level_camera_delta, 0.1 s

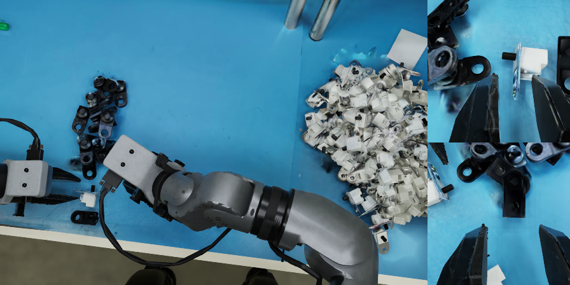R -116 791 109, -54 77 33, 53 1 85, 35. L -215 815 83, 79 62 -4, -5 -1 -100, 21. Camera 837, 0 98 19, 100 0 0

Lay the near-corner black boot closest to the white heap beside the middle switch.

R489521510501503499499 L497498499499500500501
